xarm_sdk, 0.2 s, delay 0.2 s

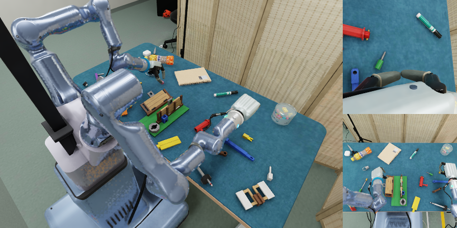R 507 -319 164, 41 40 -82, 90 -6 42, 0, tips -6 84 129, -3 111 135, -12 86 85, -30 85 81, -49 91 78. L 459 101 128, 15 -49 -86, 86 49 -14, 38, tips -8 65 135, -6 126 143, 5 86 86, 23 87 81, 41 93 79. Camera -130 -521 780, 49 47 -73, 68 -73 0
right.set_servo_cartesian([507.2, -319.1, 164.2, 152.8, -22.5, 97.6])
right.set_gripper_position(0)
right.move_thumb(-5.7, 84.1, 128.7)
right.move_index(-3.4, 110.6, 135.3)
right.move_middle(-12.1, 85.9, 85.2)
right.move_ring(-30.1, 85.5, 80.6)
right.move_little(-49.2, 91.0, 77.9)
left.set_servo_cartesian([459.3, 100.6, 128.3, -170.8, 29.7, 124.5])
left.set_gripper_position(327)
left.move_thumb(-7.8, 64.6, 135.2)
left.move_index(-6.3, 125.5, 142.8)
left.move_middle(4.7, 86.0, 85.6)
left.move_ring(22.6, 87.0, 81.1)
left.move_little(41.2, 93.4, 78.5)

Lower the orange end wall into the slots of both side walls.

right.set_servo_cartesian([507.4, -319.0, 164.3, 152.8, -22.6, 97.6])
right.move_thumb(-5.7, 83.7, 128.9)
right.move_index(-3.4, 109.7, 134.8)
left.set_servo_cartesian([414.8, 134.4, 115.8, -173.1, 17.5, 134.2])
left.set_gripper_position(368)
left.move_thumb(-7.8, 64.8, 135.2)
left.move_index(-6.3, 124.7, 142.5)
